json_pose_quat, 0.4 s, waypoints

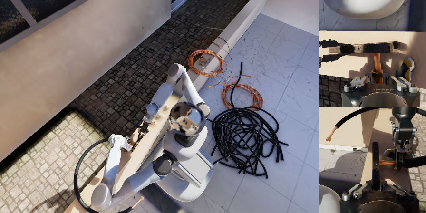R 314 114 36, -6 76 -65, 99 11 3, 17. L 371 184 27, 11 -24 -96, -1 97 -24, 26. Camera -61 317 1385, 28 -37 -89, -80 -61 0
{"right": {"position": [0.314, 0.114, 0.036], "rotation": [0.303, -0.603, -0.679, -0.289], "gripper": 0.017}, "left": {"position": [0.371, 0.184, 0.027], "rotation": [0.053, -0.009, 0.991, -0.121], "gripper": 0.026}}

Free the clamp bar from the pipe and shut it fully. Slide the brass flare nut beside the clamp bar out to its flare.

{"right": {"position": [0.306, 0.118, 0.036], "rotation": [0.308, -0.601, -0.679, -0.288], "gripper": 0.000}, "left": {"rotation": [0.053, -0.009, 0.991, -0.123], "gripper": 0.000}}
